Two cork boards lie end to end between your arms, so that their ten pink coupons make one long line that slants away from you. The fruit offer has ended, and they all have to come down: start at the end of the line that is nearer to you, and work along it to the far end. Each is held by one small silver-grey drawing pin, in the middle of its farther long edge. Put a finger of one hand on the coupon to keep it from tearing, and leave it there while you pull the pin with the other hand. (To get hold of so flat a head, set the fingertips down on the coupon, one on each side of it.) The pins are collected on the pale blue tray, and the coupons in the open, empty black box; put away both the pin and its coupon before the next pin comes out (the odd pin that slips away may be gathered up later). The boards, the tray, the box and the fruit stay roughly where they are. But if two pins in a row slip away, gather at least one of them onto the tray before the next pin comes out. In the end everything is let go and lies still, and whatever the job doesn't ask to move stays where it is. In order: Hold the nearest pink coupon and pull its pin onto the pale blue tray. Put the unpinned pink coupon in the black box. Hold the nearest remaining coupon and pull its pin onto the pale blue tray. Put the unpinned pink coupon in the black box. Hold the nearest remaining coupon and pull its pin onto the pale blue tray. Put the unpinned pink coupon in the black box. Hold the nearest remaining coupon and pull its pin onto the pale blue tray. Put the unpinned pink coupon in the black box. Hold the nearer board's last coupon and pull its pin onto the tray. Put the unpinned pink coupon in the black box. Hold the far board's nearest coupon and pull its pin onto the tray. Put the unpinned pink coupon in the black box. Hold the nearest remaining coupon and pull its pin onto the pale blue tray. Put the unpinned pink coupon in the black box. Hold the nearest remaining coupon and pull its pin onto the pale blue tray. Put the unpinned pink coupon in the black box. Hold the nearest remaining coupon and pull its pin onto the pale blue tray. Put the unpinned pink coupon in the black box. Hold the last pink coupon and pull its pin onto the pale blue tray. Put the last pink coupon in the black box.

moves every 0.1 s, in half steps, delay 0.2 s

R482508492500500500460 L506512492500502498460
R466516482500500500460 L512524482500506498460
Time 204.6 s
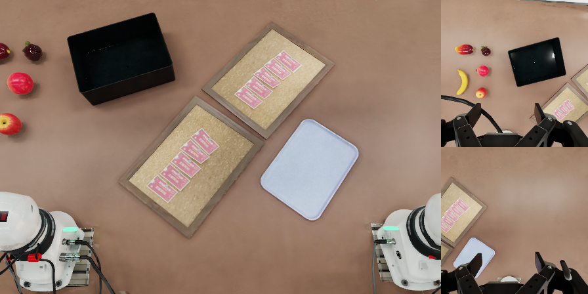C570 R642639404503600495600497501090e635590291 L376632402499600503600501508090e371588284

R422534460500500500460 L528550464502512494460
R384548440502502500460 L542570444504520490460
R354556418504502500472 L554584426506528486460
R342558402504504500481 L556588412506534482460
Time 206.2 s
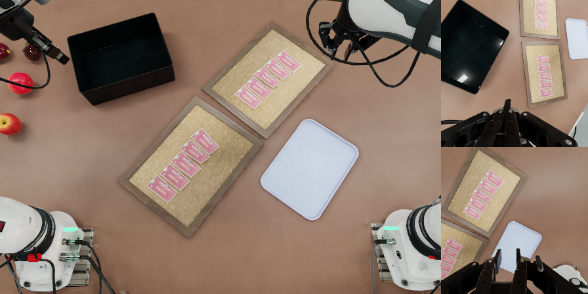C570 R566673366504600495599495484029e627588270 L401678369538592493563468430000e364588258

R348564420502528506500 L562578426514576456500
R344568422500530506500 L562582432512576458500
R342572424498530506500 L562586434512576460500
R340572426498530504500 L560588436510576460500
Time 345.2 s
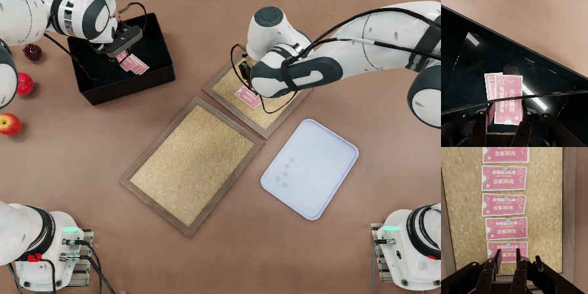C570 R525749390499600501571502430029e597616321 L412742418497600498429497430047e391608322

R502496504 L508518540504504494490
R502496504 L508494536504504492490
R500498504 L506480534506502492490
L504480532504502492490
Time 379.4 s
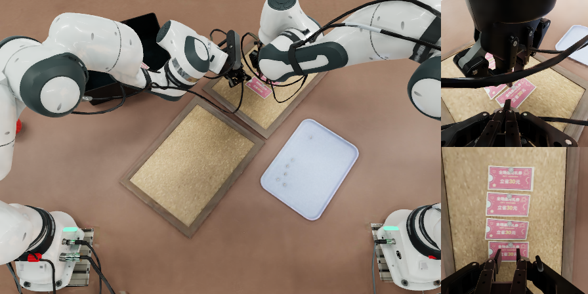C570 R534749400500600500574500433029e600617324 L522750402570571502503500400000e410635335

L500494496
L498494496
L496496496
L496498496
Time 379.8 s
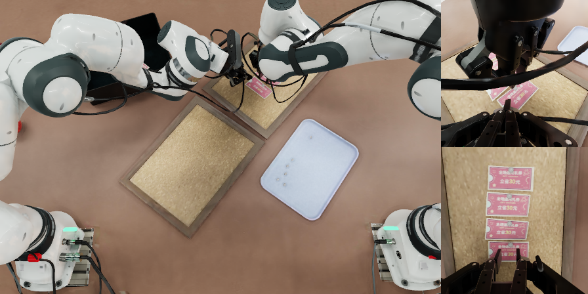C570 R534749400500600500574500433029e600617325 L523750403571570502503499400000e410637336

L496498496
L496498496
L496498496
L496498496
R500518498500502500500 L500508496
R502534498500504500500 L506520498
R502546496500506500500 L512530498
R502554498500508500500 L516540498
R502550500 L516542502
R502542504 L514540508
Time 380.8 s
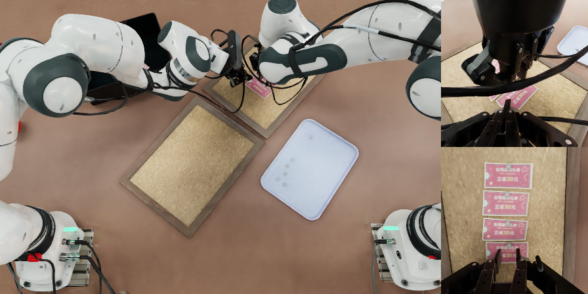C570 R534753399499600500573500431029e599618325 L523751402571571501503499400000e411637336

R502528506 L512532512
R502518508 L510526514
R502512510 L508522512
R502510510 L508520512
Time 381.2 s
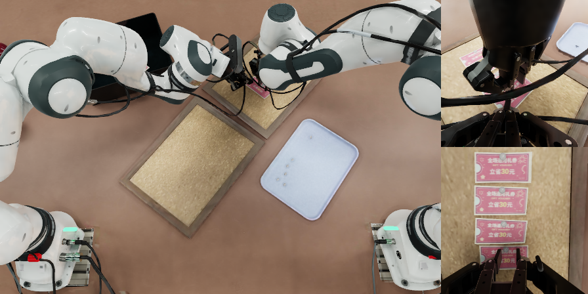C570 R534758398499600499572500430029e598621327 L523754401571571501502498400000e411639336

R502510510 L508518510
R502510510 L508518510
R502510510 L508516510
R502510510 L508516510
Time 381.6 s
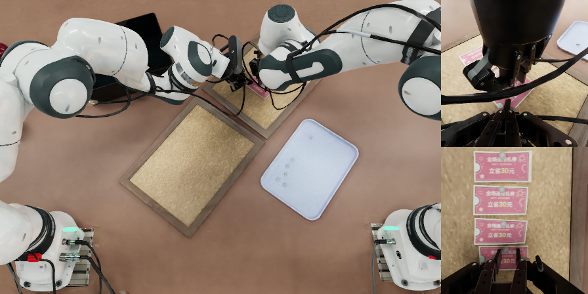C570 R534758398499600499572500430029e598621327 L523755401571571501502499400000e411640337

R502508510 L510516510
R502508508 L510514510
R500508506 L510514510
R498508504 L508510508
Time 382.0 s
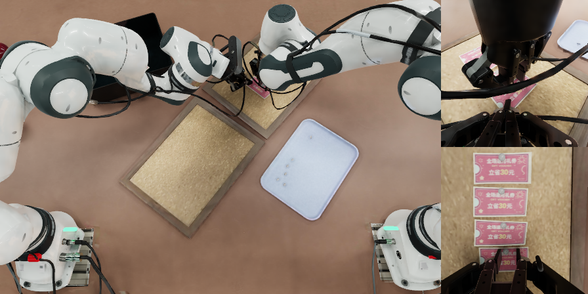C570 R534758399499600500571501430029e598621327 L523756402571571501503499400000e412640337

R498508504 L504508504
R498508504 L500508502
R500506502498500500471 L498508500
R500504502498500500471 L496508498
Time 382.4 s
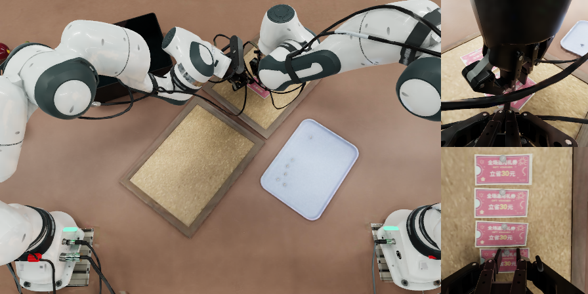C570 R534758399500600500571501430029e598621327 L525756403571570502503500400000e412642337

R500504500498500498472 L496508498
R502506496498498498488 L496508498
R502506494498498498491 L496506498
R502506496498498498491 L496506498
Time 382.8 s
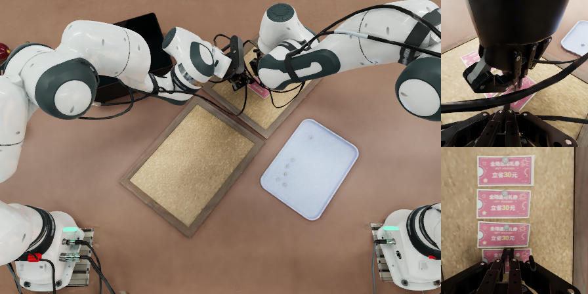C570 R534758400499600501571501430009e598621327 L525756403571570502503500400000e412642337

R502506494498500500491 L496506498
R502506494 L496506498
R502506494 L496506498
R502506496 L496506498
R502506496 L496506498
R502506496 L496506498
R502506496 L496506498
R502506496 L496506498
R502506496 L496506498
R502498496 L496506498
R500488498 L496506498
R500476498 L496506498
R500466498 L496506498
R506444490 L496506498
R510424484 L496506498
R538414440498496500491 L496506498
R566406396498494500491 L496506498
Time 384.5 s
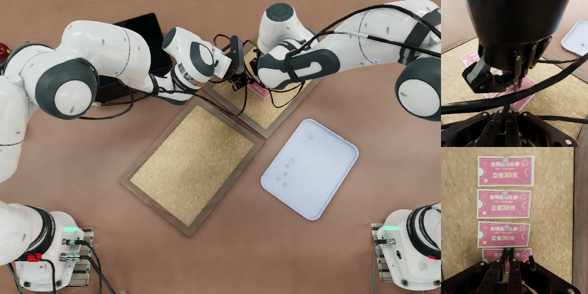C570 R534758400500600501571500430009e598621326 L525756403571570502503500400000e412642337

R596418350498478500491 L496506498
R614432318498464502491 L496506498
R622444306500446504491 L498498498
R626452304500436504491 L498490498
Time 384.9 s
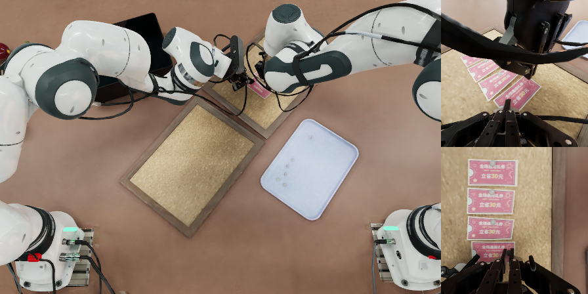C570 R540752391501600500575499433009e601613321 L525756403571570502503500400000e412642337

R628458310500428504491 L498478498
R626462316502424502491 L498466498
R612484342502426502491 L486458484500500502540
R596504364504432504491 L474452470500502502540
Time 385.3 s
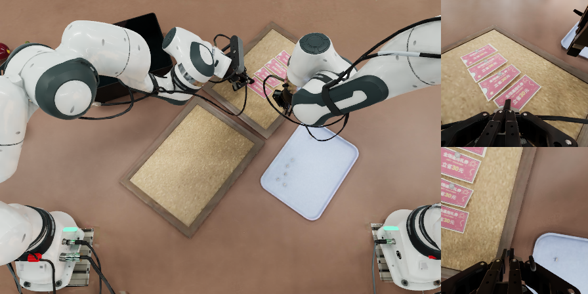C570 R554751365501600498592498461009e610601309 L525756403571570502503500400000e412642337

R570514406504446504491 L442444436504510512540
R550518440504458504491 L414438404506518520540
R534508468504474502491 L388436380510532534536
R522502486504484502491 L368438368514544546523
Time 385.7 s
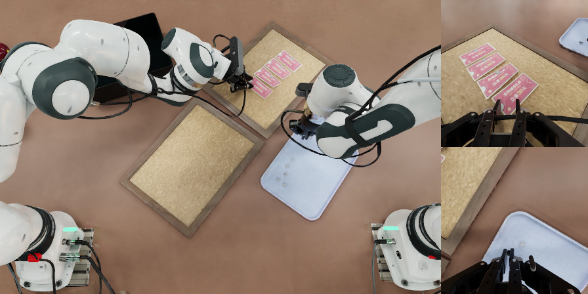C570 R566755346500600498600499494009e614596301 L522755399569573502501502400042e412637334

R516498492502490500491 L356446364518554558509
R514498496502492500491 L352450362518556566500
R514498496502494502491 L352452360520556570500
R514498496 L354454362520556570500
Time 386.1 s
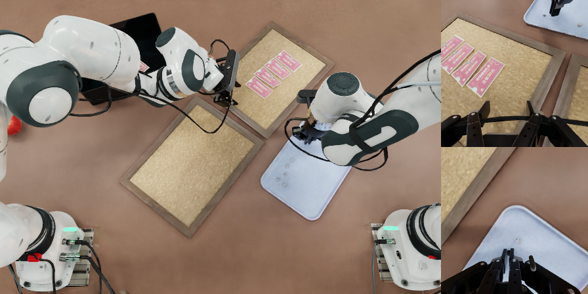C570 R567756345501600499600499499009e614596301 L509753385552585495477509403065e412624326

R514500498502496502520 L362458368518550564500
R516500496502496500520 L366460378516546558500
R516498496502496500520 L386466406512534544500
R514496498502496500510 L404468428510524534500
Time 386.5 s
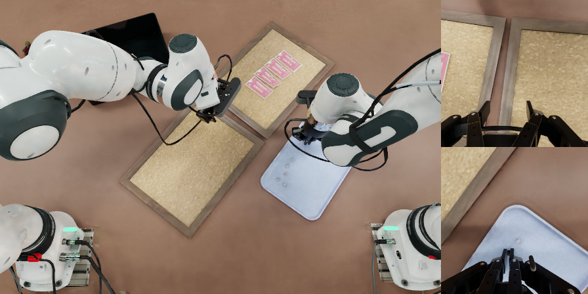C570 R567757345500600499600500500019e614596302 L492750366515599496443506418065e414610309

R512494498 L428470456504512522500
R510492498 L444472474502504514500
R510492498 L454472484500498508500
R510492496 L460474488500496506500
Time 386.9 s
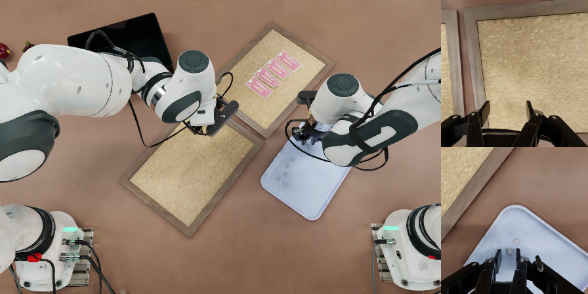C570 R568757345501600499600499500029e614596302 L485750359503600499433502426065e414606302

R510494496 L462474488500496506500
R510492496 L464472486500498506500
R508492498 L470472488
R506490500 L482472492
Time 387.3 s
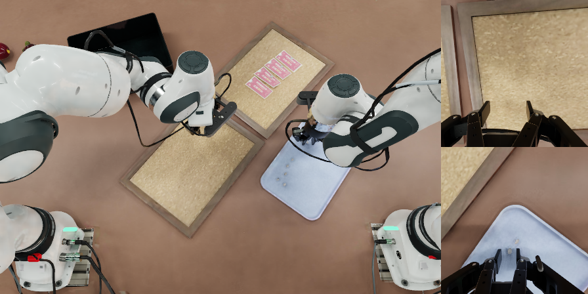C570 R568758345500600499600500501029e614596302 L482750358501600499433500426065e413605301

R504490500 L492478496
R502490500 L498490498
R500490498 L502500502
R500494498 L504506504
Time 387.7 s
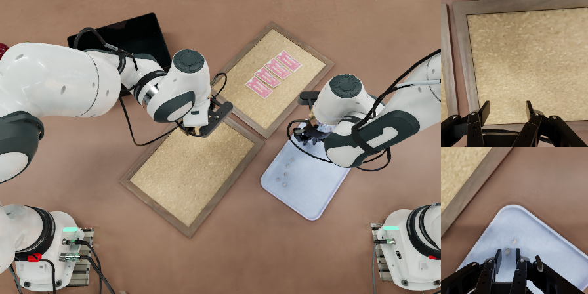C570 R569757345500600500600500501029e615596302 L479745357500600500434500425065e410603299

R500496496 L506508504
L506508504
R498502496 L506508504
R498502498 L506508504
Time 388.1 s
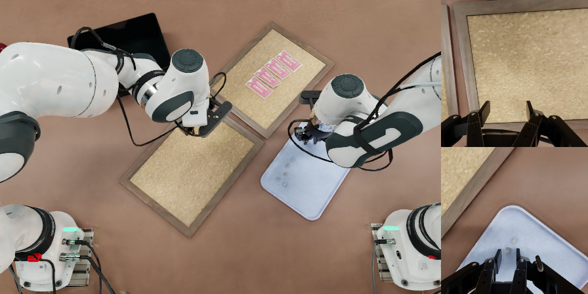C570 R569756345500600500600500501029e615595301 L479745356500600500434500425065e409602299

L506508504
L506506506
L508504506
L510500506
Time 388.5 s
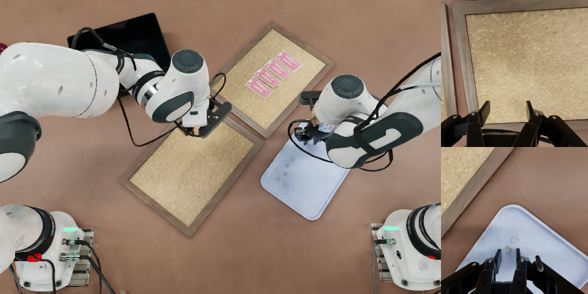C570 R569756345500600500600500502029e615595301 L479746356500600499434499425065e410602299

L510500506
L506500504
L504500502
R496502502
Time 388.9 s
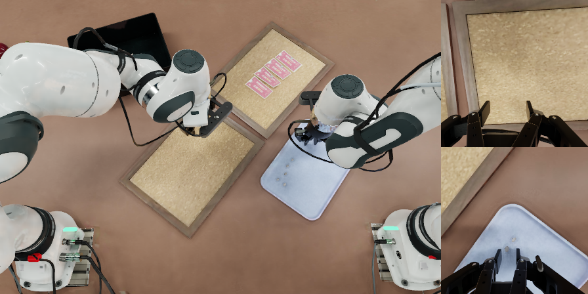C570 R570756344500600500600500502029e615595301 L479746357500600500434500425065e410603300

R496502502
R496502502
R496492502500496502481
R496480504500490500481
R484462522500478500482
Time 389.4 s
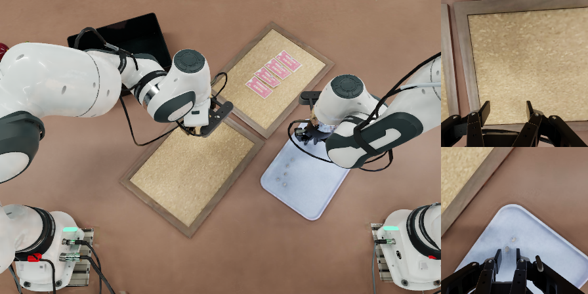C570 R569756344500600500600500502029e615595300 L480746357500600500434500425065e410603300

R476444540500468500500
R456448572500456502500
R442458592500448502500
R432478604500442502500
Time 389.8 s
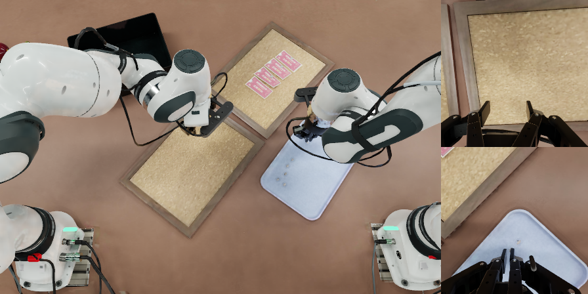C570 R567752348501600500599499514010e616595299 L480746357500600500434500425065e410603300

R424498608498438502500
R420518612496438502500
R418534614494438500500
R420542614494446500500
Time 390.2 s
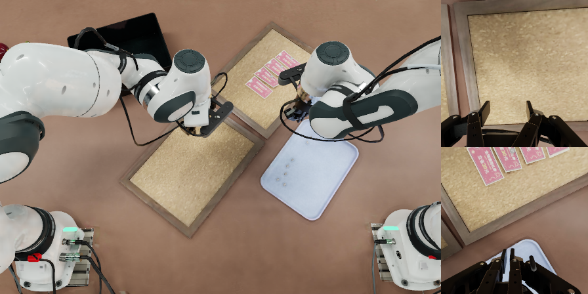C570 R557743364500600502589499546010e615596303 L480746357500600500434500425065e410603300

R422546610494452500500
R434550594496464500500
R444554578496474500500
R460552556498484500500
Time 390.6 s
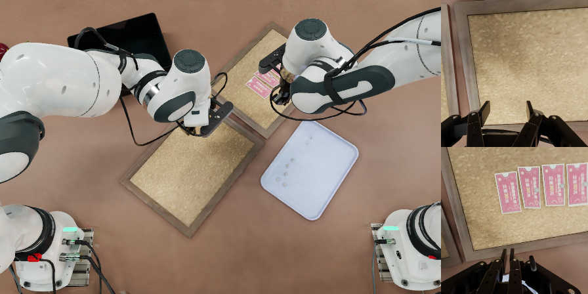C570 R547745379500600501575499566010e612603314 L480746357500600500434500425065e410603300

R472548538498490500500
R482540524498494500500
R490530514
R494524510
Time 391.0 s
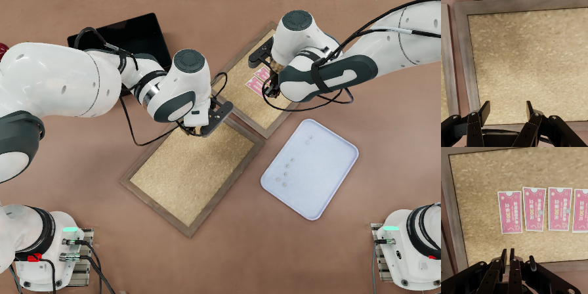C570 R542749385500600500572500570010e609608320 L480746357500600500434500425065e410603300

R496522508
R498522506
R498522506
R498522504
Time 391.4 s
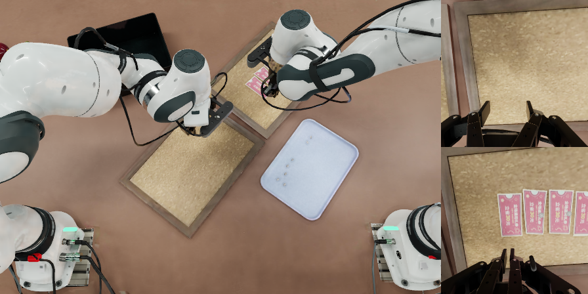C570 R542749386500600500571500570010e609610322 L480746357500600500434500425065e410603300

R496518506
R496512506
R498504504
hold
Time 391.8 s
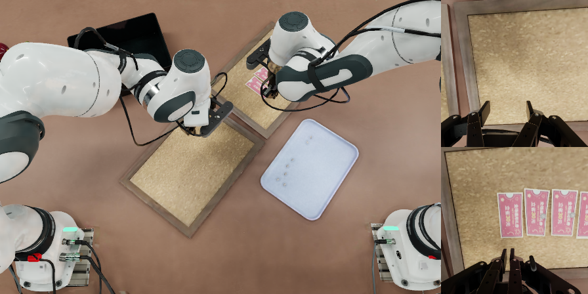C570 R541752386500600499570501571010e608611323 L480746357500600500434500425065e410603300

R502494502
R502494500
R502496500
R504496498
R504496498
R504496498
R504496498
R504496498
R504496498
R502496496
R502496496
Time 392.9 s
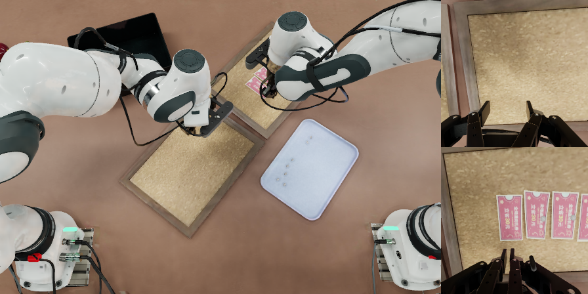C570 R541753386500600499570500571010e608612324 L480746357500600500434500425065e410603300

R506508496
R510520496500498500500
R512530498500496500500
R510534498
R504532500
R498530500
R494526502
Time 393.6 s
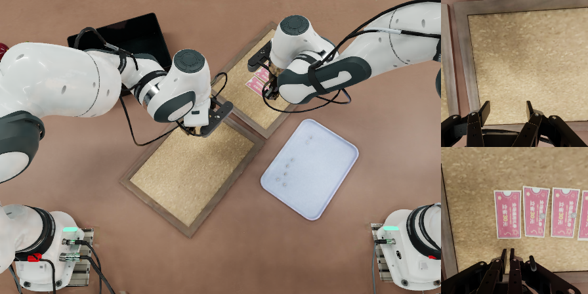C570 R543755386500600500569500572010e608612324 L480746357500600500434500425065e410603300

R492524502
R490522504
R490522504
R490520504
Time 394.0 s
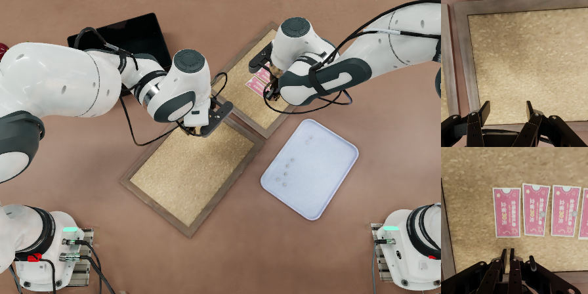C570 R544756386500600500569499573010e608612324 L480746357500600500434500425065e410603300

R492522504
R490520506
R488514510
R486508514
R486500514
R486496512
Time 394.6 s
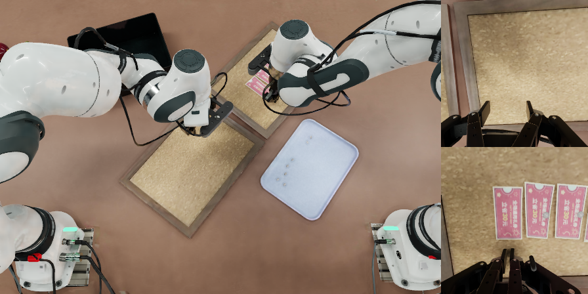C570 R543759386500600500569500573010e607614325 L480746357500600500434500425065e410603300

R486498510
R484498512
R482498516
R480498518
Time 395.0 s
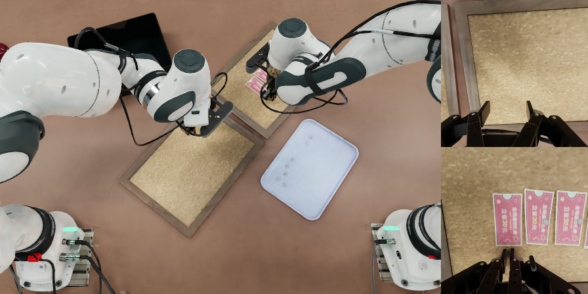C570 R541759388499600500569501573010e606615326 L480746357500600500434500425065e410603300

R478498520
R476498522
R476498524
R478498522
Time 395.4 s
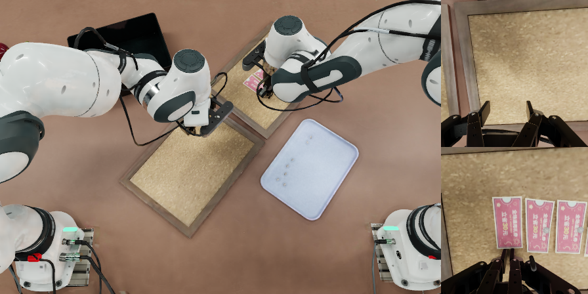C570 R537759390499600500569501573010e605617328 L480746357500600500434500425065e410603300

R478498522
R486498516
R492498510
R498494504
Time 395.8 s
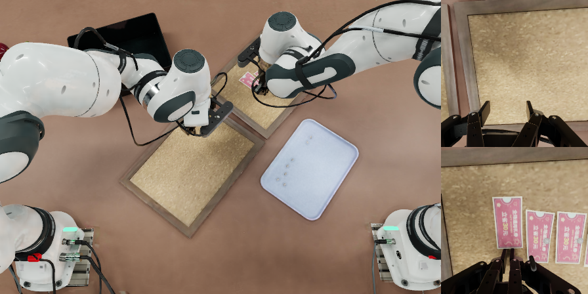C570 R534759393499600500569501573010e604620329 L480746357500600500434500425065e410603300

R502490500
R502476500
R502464498
R492456506500500498540
